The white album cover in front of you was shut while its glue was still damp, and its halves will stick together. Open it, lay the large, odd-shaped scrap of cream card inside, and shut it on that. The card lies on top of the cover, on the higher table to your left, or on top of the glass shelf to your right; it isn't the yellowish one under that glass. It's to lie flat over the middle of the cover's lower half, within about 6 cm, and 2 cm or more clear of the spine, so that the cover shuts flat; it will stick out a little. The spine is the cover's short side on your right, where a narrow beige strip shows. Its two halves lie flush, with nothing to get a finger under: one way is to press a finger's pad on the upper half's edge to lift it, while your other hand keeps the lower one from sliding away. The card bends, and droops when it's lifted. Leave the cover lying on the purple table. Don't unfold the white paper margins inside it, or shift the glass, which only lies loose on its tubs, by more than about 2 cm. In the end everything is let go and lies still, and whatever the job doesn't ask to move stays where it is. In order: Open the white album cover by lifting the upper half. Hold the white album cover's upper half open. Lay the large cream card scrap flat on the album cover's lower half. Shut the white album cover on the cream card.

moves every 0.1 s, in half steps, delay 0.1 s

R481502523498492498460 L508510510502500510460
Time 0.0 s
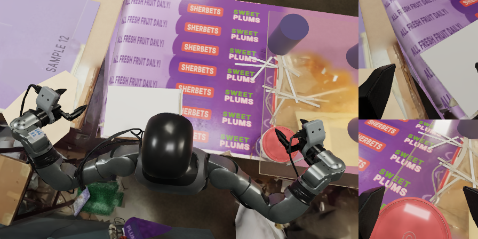C579 R590681285472559575594501534082e573669223 L418684306550557565580498440082e417676243

R459506544497484497460 L515520523505500521460
R447508555495478495460 L523526528504502528463
R437514549499480496460 L523532532503504530482
R432520542502484500465 L524536534503504530493e498496502
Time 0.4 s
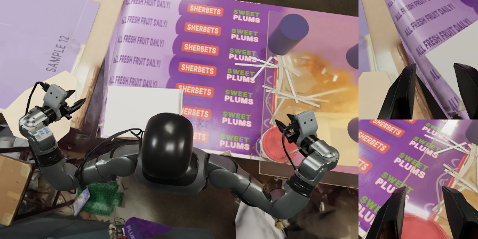C579 R584682292468561572591499542027e575668226 L420687310543561567580508441034e417677243

R428524537506484501483e503508503 L524536534503502530500e499494504
R426530527509488502500e497518495 L528540535505504530500
R421532522513488503500 L531542536505506530500
R422530517513490505500 L528546535505506530500
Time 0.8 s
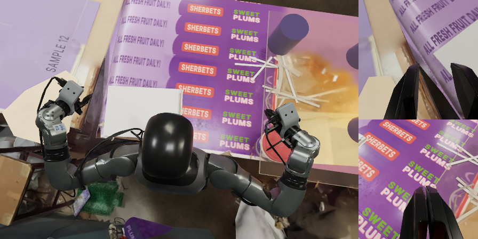C579 R573686298462558572587497548000e575671226 L424694316532566568577523441030e417677243

R421536512514492507500 L525546531507506529500
R422538507516494509500 L525550527510506528500
R422538507516494509500 L524548523512506528500
R421540505518492508500 L522544516514508528500
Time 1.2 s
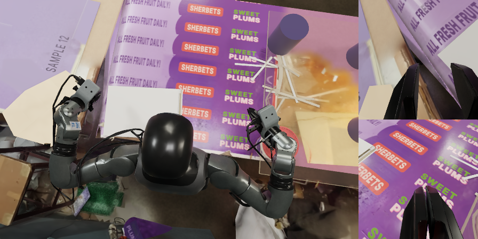C579 R560692300458549577586495550000e572679224 L428703321523569569571537440030e417678245

R418542502519494510500 L518542508516508527500
R422542501519494510500 L517538504518508525500
R422544501517492511500 L518532498520508524500
R422546499517492513500e457538481 L517528492520510524500
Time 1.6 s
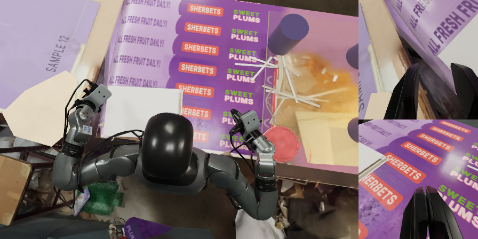C579 R548699301454537581586496551000e566689220 L430711322515565575562553442030e418680243

R421544497517492513500e457532481 L516524490520510524500
R420542498516490515500 L515518486520512524500
R418542498514488517500 L515516482522512524500
R422544499510486518500 L515514482522512524500
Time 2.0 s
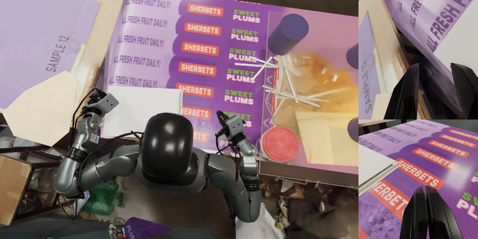C579 R537707301450525583586499552000e558696218 L431715320509558581552567446030e419681238

R418544500504480518500 L516510480520514524500
R415542503498476517500 L517508474520516524500
R420538501493478516500 L517506474517516521500
R423532503484474512500 L515502468517522523500
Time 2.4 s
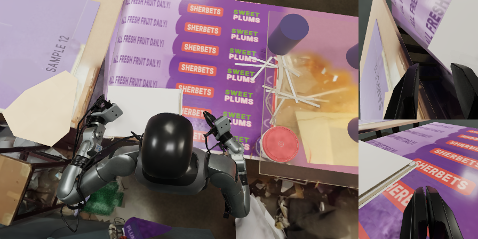C579 R525716303442519579581506559000e554702221 L432718316506550586538579452030e422679233

R425526504477470507500e527524557 L511502459516526527500
R430520507469468499500e539520575 L509498451514534526500
R437516504464470494500 L512492452509542521500
R443520501472476494500 L507486459501544514500
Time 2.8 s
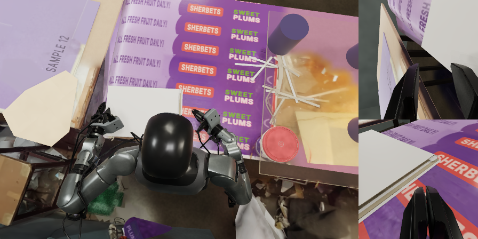C579 R515721306431529566571514569000e558707231 L432719308512544589518587454030e425675228

R450530497478482495500 L503484469498540509500
R462528494487490497500 L502484481497530503500
R474514495494494499500 L500484484492530500500
R482502494 L498484482486532501500
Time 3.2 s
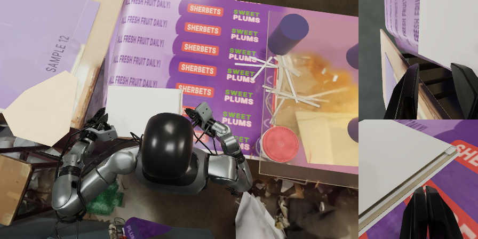C579 R509726307427539556566520572000e559709240 L433717303528547583502587450030e424668228

R487494495 L497494486487524499500
R487492495502494502500 L501504494496512499500
R487490497502494502500 L502512498
R487490495502494502500 L503516495498502498500
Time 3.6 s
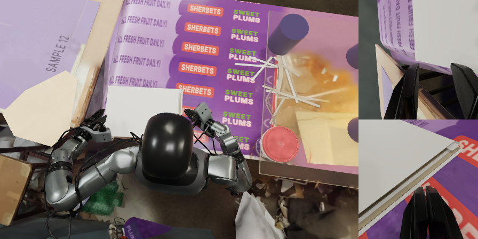C579 R508726306427540556566521572000e559709240 L432716301539552576495584446030e422666232

R489492496 L503516495
R493494497 L501514496
R496498499 L502514498
L502514498498502498500
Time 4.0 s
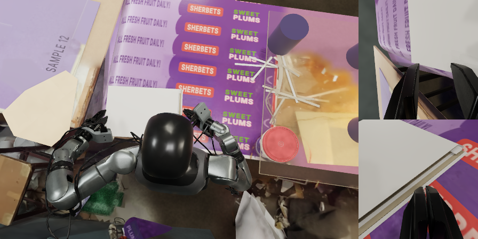C579 R507726306426539555565521573000e559709241 L433719301539552576494583445030e422667232

L502510498
L501506496
L503502495
L503500497
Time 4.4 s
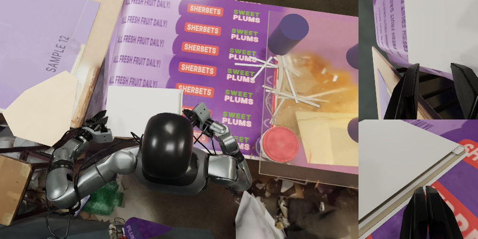C579 R507726306426539554564521574000e559709241 L433720301540553575493583445030e422667233

hold
hold
hold
hold
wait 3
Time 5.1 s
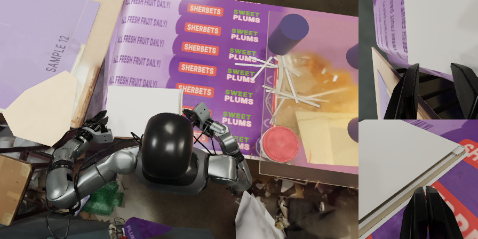C579 R507726306426539554564521574000e559709241 L433720301540553575494583444030e422667233

hold
L500504500
L500508500
L498508500
L496510501
L496510501
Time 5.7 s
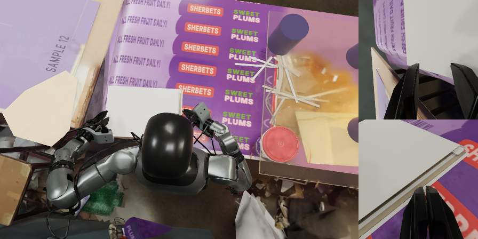C579 R507726306426539554564521574000e559709241 L433721301541553575495583444030e421668233

L496510501
L496510501
L496512501
L498512502
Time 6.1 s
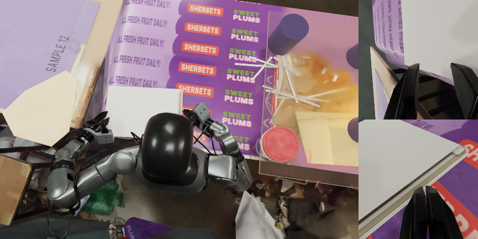C579 R507726306426539554564521574000e559709241 L433722300541552575495583444030e421669233

L498512502
L498514500
L500500500500500500500
L500500500
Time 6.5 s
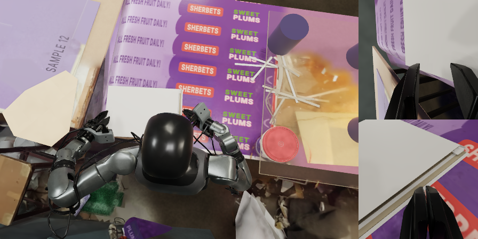C579 R507726306426539554564521574000e559709241 L434723301541550576497584446029e421670233

hold
hold
hold
R500504500 L488498501
R500508500 L476496501
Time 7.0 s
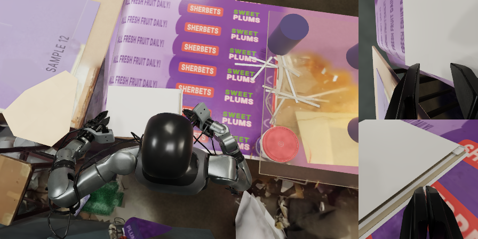C579 R507725306425539554564521574000e559709241 L434723301541551576497584446029e421670234

R502512500 L464498502
R502516500 L460498505
R502516500 L468506505
R502516500 L480512502
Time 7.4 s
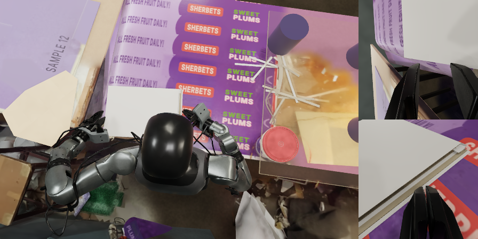C579 R507727306425538554564520574000e559709241 L429723301541551575496584445029e420670236

R502510498 L492512500
R502506498 L498508498
R502506498 L504502501
R502506498 L509500502
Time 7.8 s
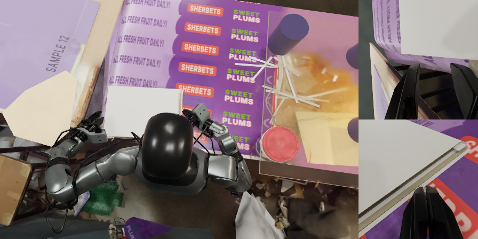C579 R507728306425538554564520574000e558710240 L427724301541551575496583445029e420671236

R502506498 L513500501
R502506498 L515500501
R502506498 L515500501
R502506498 L515500501
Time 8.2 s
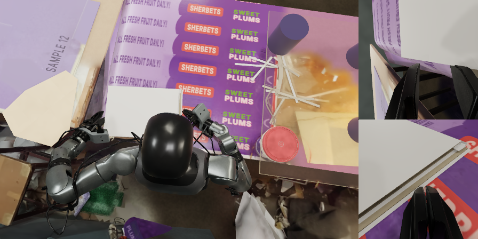C579 R507728306425538555564520574000e558710240 L429724301541551575496584445029e420671236

R502506500 L514498499
R502506500 L515498501
R502504500 L513498501
R502504500 L513498501
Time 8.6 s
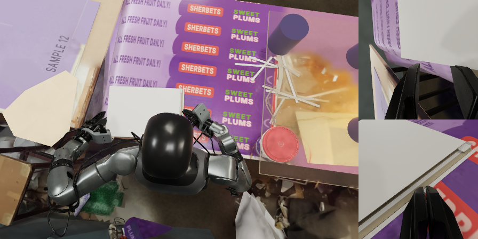C579 R507728306425537555564520574000e558710240 L431724301540552575496583445029e421671234

R502504500 L512498499
R502504500 L516498500
L516498500
L516498498
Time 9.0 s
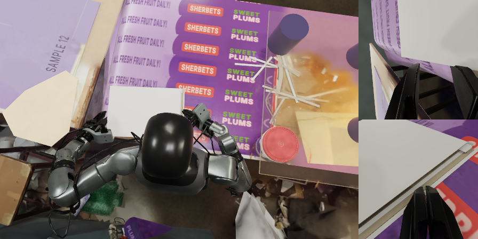C579 R507728306425537555564520574000e558710240 L431725301538552576496584445029e421671234

R502504500 L516498498501504496500
R502504500 L514498499501504496500
R502504500 L514498499501504496500
R502504498 L516498498501506496500
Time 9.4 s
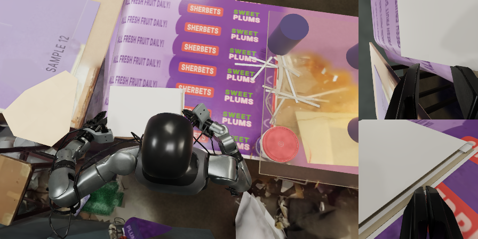C579 R507728306425537555564520574000e558710240 L431725301538552577496584445029e421671233

R502504498 L514498499501506496500
R502504500 L514498499501506496500
R502504498 L514498499501504496500
R502504498 L506498499501504496500
R500504498 L500498500501506496500
R500504498 L496498499499506496500
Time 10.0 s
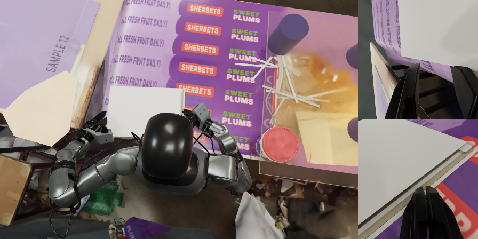C579 R507728306425537555564520574000e558710240 L431725301538551577496584446029e421671233

R502504498 L496496501
L497494503
R500504498 L501494504
R502504498 L505494503
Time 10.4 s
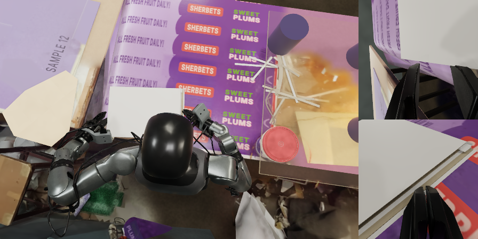C579 R507728306425537555564520574000e558710240 L431725301541552575496583445029e421671234

R502504498 L509496504
R500504498 L513496503
R502504498 L515496503
R502504498 L513496501
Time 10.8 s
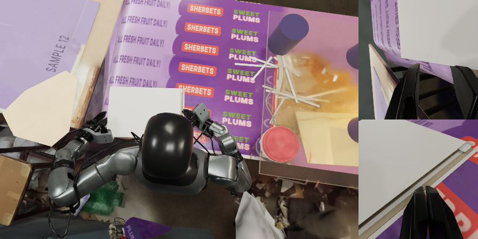C579 R507728306425537555564520574000e558710240 L431725301539552576496583445029e421671234

R500504498 L513496501
R500504498 L513494501
R500504498 L513494501
L513494501
L513496501
L513496501
L513496501
L504496501
L500494502
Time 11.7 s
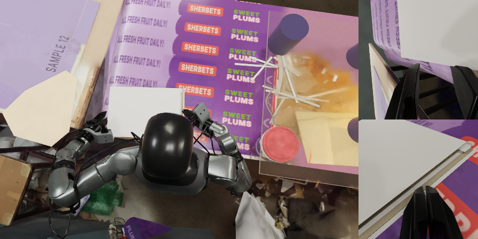C579 R507728306425537555564520574000e558710240 L431725301538552576496583445029e421671234

L496496501
L497494503
L497492505
L501494506
